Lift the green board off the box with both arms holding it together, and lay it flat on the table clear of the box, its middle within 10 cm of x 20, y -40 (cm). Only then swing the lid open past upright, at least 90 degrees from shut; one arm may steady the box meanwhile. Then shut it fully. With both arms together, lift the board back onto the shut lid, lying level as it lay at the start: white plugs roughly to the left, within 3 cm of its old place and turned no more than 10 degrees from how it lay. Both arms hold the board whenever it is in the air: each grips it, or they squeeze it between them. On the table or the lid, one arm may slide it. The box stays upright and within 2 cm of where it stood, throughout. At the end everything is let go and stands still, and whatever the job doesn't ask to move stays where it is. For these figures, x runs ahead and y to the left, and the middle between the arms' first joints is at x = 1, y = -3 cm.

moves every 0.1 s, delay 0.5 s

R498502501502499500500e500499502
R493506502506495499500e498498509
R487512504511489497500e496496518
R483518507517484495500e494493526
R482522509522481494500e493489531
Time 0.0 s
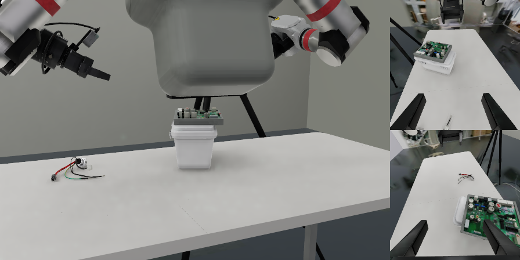C512 R525524558422555470471511595086e598495517 L438522528589536527530498405086e402497448

R483526511525477493500e492485533
R488528515527474491500e490482535
R494528519529472490500e490479535
R501527523530471490500e491477532
R508524527528471490500e492475528
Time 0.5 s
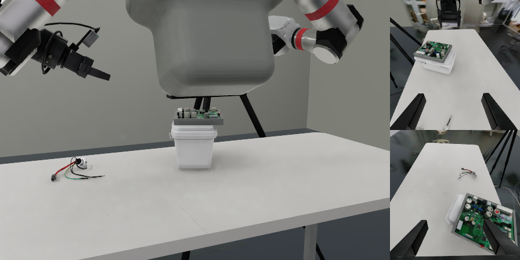C512 R518531561432567470452490587086e596492525 L438522528589536527530498405086e402497448

R513520529526473489500e493475525
R515515530523476490500e494477520
R515510526519479491500e495480515
R514506521514484492500e497485511
R509503513508491495500e498491506
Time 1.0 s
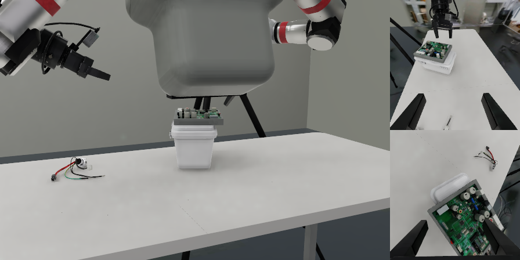C512 R516545571458589483414467540086e593483541 L438522528589536527530498405086e402497448

R503500506503497498500e499496503
R501500502
hold
hold
hold
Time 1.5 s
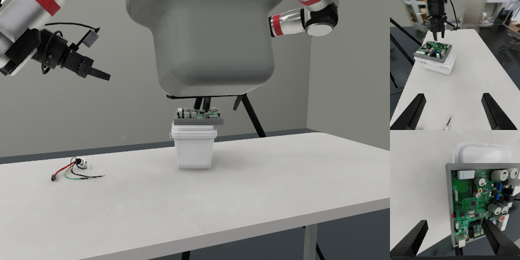C512 R523550582475597499403475500086e591474548 L438522528589536527530498405086e402497448

L501502504e501501503
L506506513499500499500e503504513
L514512527498500498500e507508527
L523518540497501499500e511510541
L534522548496503500500e515508552
L545523552495505502500e519504561
L554524552495507506500e525498567
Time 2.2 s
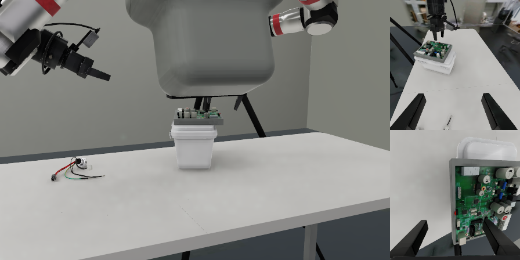C512 R523550582475597500403475499086e590473549 L439523530589536527530497405086e403498453

L560523550495510511500e530491570
L560522545496512515500e535482570
L555520539498513519500e538475565
L545518533500512522500e539470557
L534513529502511524500e539468548
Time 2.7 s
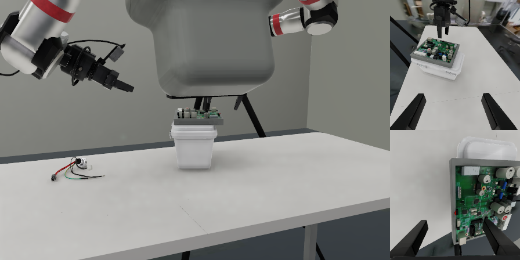C512 R523550582475597500403475499086e591473549 L457535553589541519525490404086e412499477

L521508526504510524500e537469538
L512503523505508521500e533472528
L506500519505505517500e525478519
L502499512503503510500e515486511
L501499505501501504500e507494504
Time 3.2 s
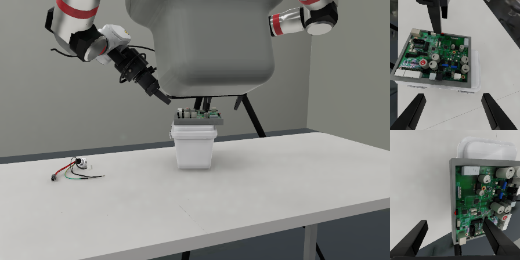C512 R523550582475597500403475499086e590473549 L481546571571570501509492401086e429490506

hold
hold
hold
hold
R499503500500500500460 L501503500500500500460
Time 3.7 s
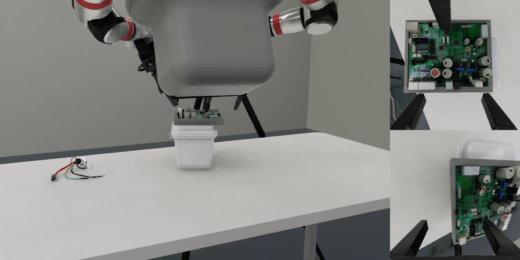C512 R523550582475597500403475499086e590473549 L484547579552586500502499400086e440480516

R498506500500500500460 L501506501500500500460
R497507499500500501460 L501507501500500500467
R497506499500500501475 L501505501501500500486
R499506498499500500487 L501504501501501500495
R499507497 L501505500e499494503
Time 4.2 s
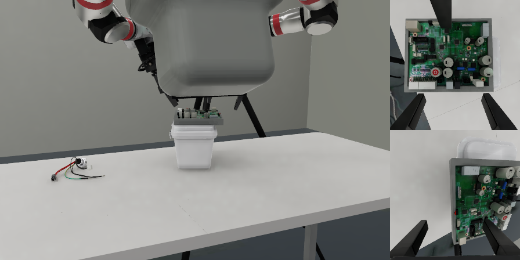C512 R523550583475597500403475499073e590474549 L484547579552586500502499400073e441480516

R499506498 L501505499e499493503
R498505499 L496505501
R498505499 L496505501
R498504498 L499503501
R499503499 L501502500
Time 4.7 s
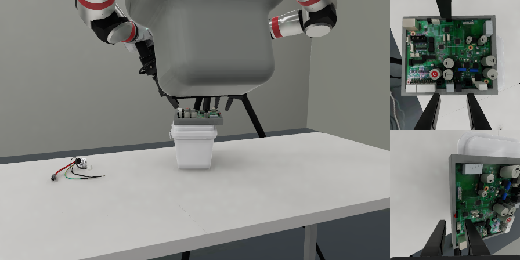C512 R522553583475597500403475499029e589475548 L486550579553585500501500400040e442480516

R499503499 L501503500
R499504499 L501503500
R499504498 L501503500
R499504498 L501503500
R499503498 L501502500
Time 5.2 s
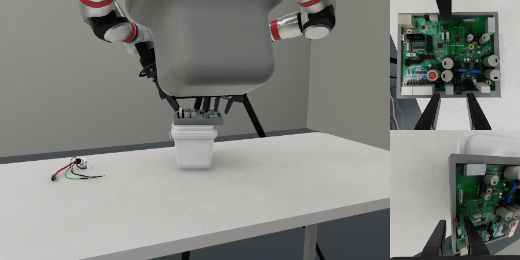C512 R522555582475597500403475499029e589476548 L485552579552586501501500400040e443478517

R499503498 L500503500e501495503
R499503499 L500503500e501494503
R499504499 L496504501
R499504499 L497503501
R499504498 L499503501
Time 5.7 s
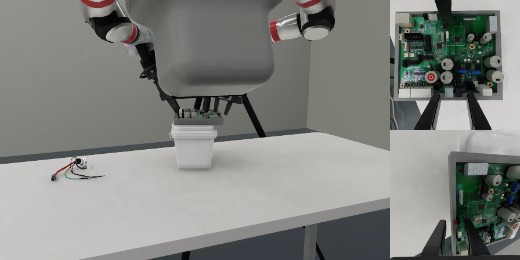C512 R521556582475597500403475499029e588477548 L485553579552586501501500400040e444478517

R499503498 L501502501
R499502498
hold
hold
hold
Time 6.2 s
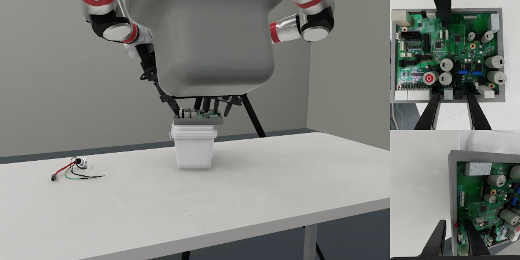C512 R521557583475597500403475499029e587478548 L485555579552586500501500400040e444477518

R500501499500500500472 L500501500500500500461
R500501499500500500472 L500501499500500500461
R502499499500500499485 L500501499499500500474
R500499499500500500489 L500501499499500500474
R500500499500500500489 L500501499500499500474
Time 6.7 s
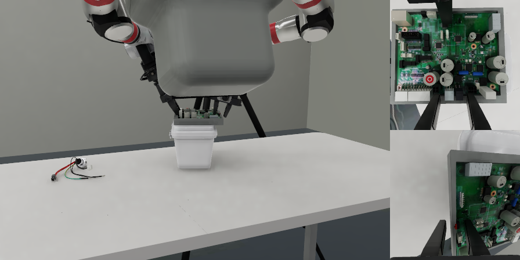C512 R521558582475597500403475499029e587478548 L486555579552586501501500400040e446477518

R500500499500500500489
hold
hold
hold
hold
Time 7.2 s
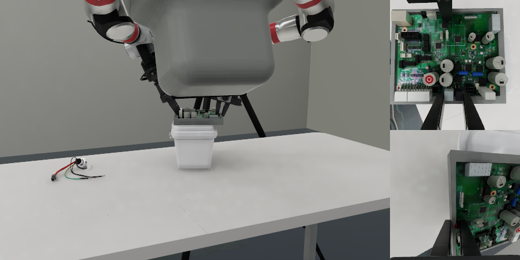C512 R521557582475597501403475500013e587478548 L486555579552586501501500400028e446477518

R500494499 L499495500
R500488499 L499489500
R499484501 L498485501
R498484502 L498484502
R498489502 L497490502
R498495502 L498495502
R498498501 L498498502
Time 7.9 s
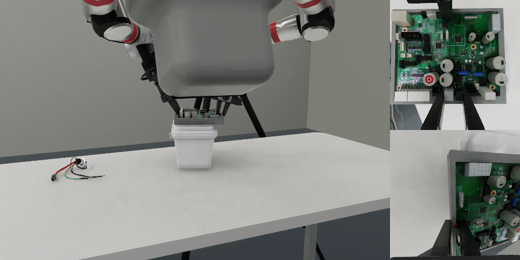C512 R522556582475597500403475500013e588477548 L486553579552585500501499400028e444477518

R498498501 L498498502
R498498502 L498498502
R499498502 L498498502
R499498501 L498499501
hold
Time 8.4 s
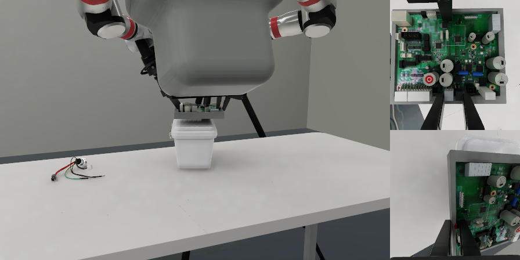C512 R522552582475597500403475500013e589475549 L486550579552585500501499400028e441476518

hold
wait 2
R503500496499498500490 L503500495
R506500493 L506500491500498500490
R508501490500497500490 L508501488500498500490
R507501490 L508501488500498500490
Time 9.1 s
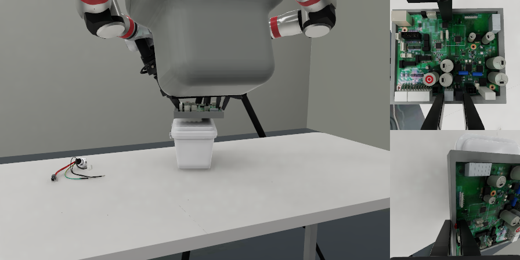C512 R521552582475597500403475500013e590475548 L486549579552585501501500400028e439476517

R507501491500497500490 L507501488500498500490
R507501491500497500490 L507501488500498500490
R508501490500497500490 L508501487500498500490
R508501490 L508501488500498500490
R508501491500497500490 L508501488500498500490
R507501491500497500490 L508501488500498500490e491499497
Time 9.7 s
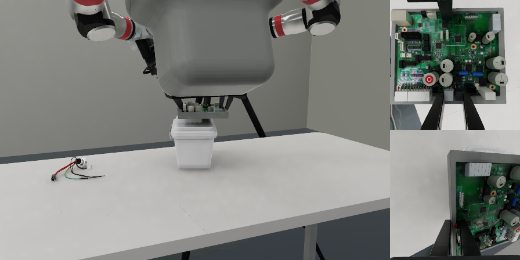C512 R524552578475597499403475495013e592473547 L489549574552586503506500400028e434479515

R507500490499497500490 L508500487500498500490e491498498
R507500491 L507500488500498501490
R507500491500498500490 L507500489501498500490
R508501490500497500490 L508501487500498500490
R508501490500497500490 L508501487500498500490
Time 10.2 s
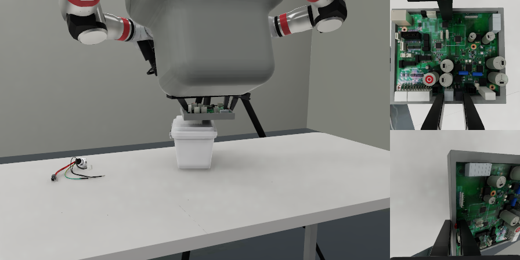C512 R528552574475597498404475491013e596471545 L493549568552585505511499401028e430480513

R507501491500497500490 L508501488500498500490
R507501491 L507501488500498500490
R507501490500497500490 L508500487500498500490
R508501490500497500490 L508500487500498500490
R508501491500497500490 L508500488500498500490
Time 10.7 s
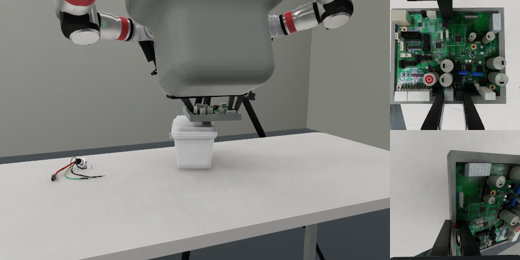C512 R531551570475597497404475486013e599468543 L497549562551586508515500401028e427481512

R508501491 L508501488500498500490
R508501491500497500490 L508501487500498500490
R508501490499497500490 L508501487500498500490
R507501491499498500490 L508500488500498500490
R507501490500498500490 L508500488
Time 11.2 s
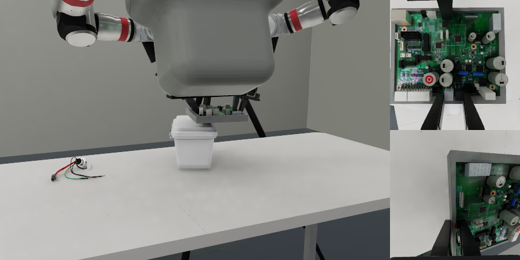C512 R535551565475597496405475482013e602466541 L501549556551586510520500402028e425482510

R508501490500497499490 L508500487500498500490
R509501490500497499490 L509501486500497500490
R508502490500497500490 L509501487
R509502490 L508501487499499500490
R509502489499497499490 L509500486499498500490
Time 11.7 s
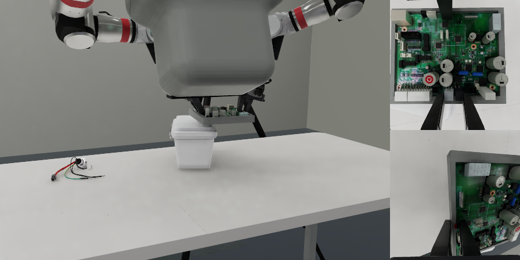C512 R538551561475597494406474478013e605463539 L504549550550586513524500403028e425484509

R509502489499497499490 L510500486500497500490
R509502490500498499490 L509500487
R509502489500498499490 L509500487500499501490
R509502489499497500490 L509500486499498501490
R510502489499497500490 L510501486499498500490
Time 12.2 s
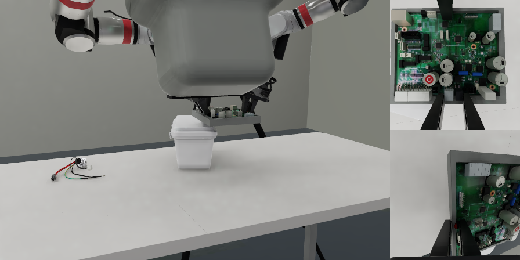C512 R541551557475597494407474473013e607459538 L508549544550585515529500404028e426485508

R509501490 L509501487500498500490
R509501490500497499490 L509500487
R509502490500497499490 L509500486500498500490
R509502489500497499490 L509501486
R509502489 L509500486499498500490
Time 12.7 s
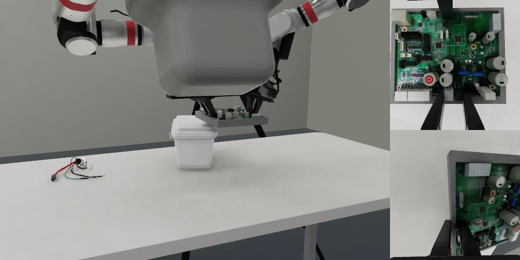C512 R544551552475597492409474469013e608456536 L512549538549586517534500406028e427488507

R509502490499497500490 L509500487500498500490e506498504
R509502490499497500490 L510500486500498500490e507496506
R510502490500498499490 L509500487500499501490
R509501490500498499490 L509500488500499501490
R509504491500497499490 L509502488500498500490
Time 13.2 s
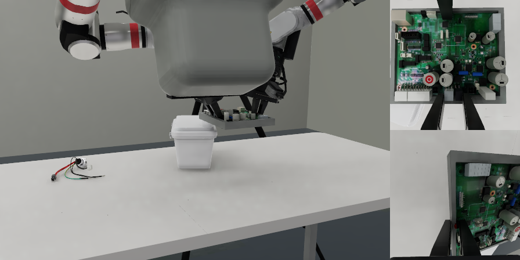C512 R548551548476597492410475464013e610452535 L516549532548586519538500407028e430490506

R509506491 L508505487
R509508490499497499490 L509506486500498500490e508498504
R508507491499497499490 L508505488e509496506
R507509493 L506508491500499501490
R506512494500498500490 L506511492
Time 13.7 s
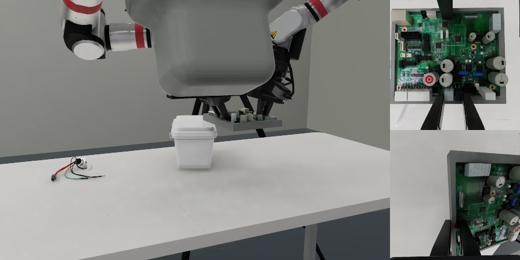C512 R551552544476597491412475460012e610450534 L520550527547585522542500409028e433490507

R506514494 L506513491500498501490
R506513495500498499490 L505512492
R505514495 L504512493499499500490e506500501
R504515497500498499490 L503514494e505500501
R504516498 L503514496500499501490
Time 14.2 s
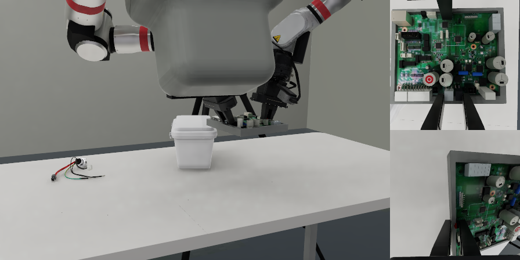C512 R553556540477597489414474457012e611451533 L523553522546585524546500411028e436492507

R504514498 L503513496
R504515497499499500490 L503513495
R504516498 L503514496500499500490
R504516498500499499490 L503515496
R504514498 L502514496
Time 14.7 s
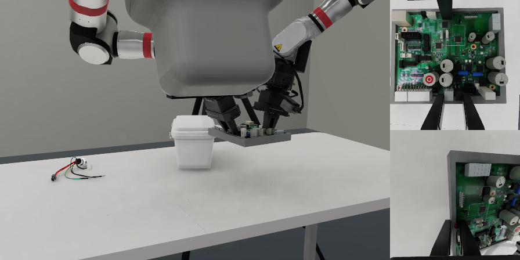C512 R554562539477597489415475454012e611457532 L525560520545586525548500412028e439494506

R503515498 L502514496499499500490
R503516499500499499490 L502515497
R503516499 L502515497
R503510499 L501510497
R503511499500499500490 L501510497500499501490
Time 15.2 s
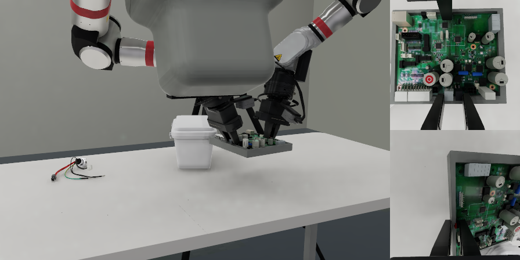C512 R555569538477597488416474453012e611463531 L526567519545585526549500413028e441497504

R503514500 L501513498
R503515499 L501514497
R503515499 L501514498e503510489
R503514499500499499490 L501514498e503510489
R503513499 L501513497
